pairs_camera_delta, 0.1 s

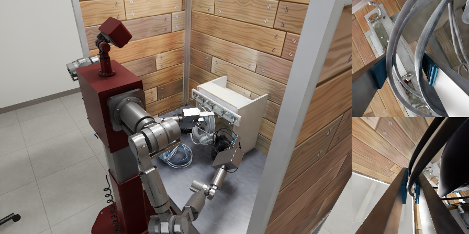R 291 106 1120, 48 -71 52, -44 32 84, 8. L 192 -4 1315, 98 -10 20, -12 49 86, 45. Camera 1057, 0 -83 -56

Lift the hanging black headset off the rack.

R: position x=+0 y=+0 z=+0 rotation rx=-0.1 ry=+0.0 rz=+0.0 grip=-8 | L: position x=+9 y=+0 z=+6 rotation rx=+1.3 ry=+0.9 rz=-1.3 grip=-44
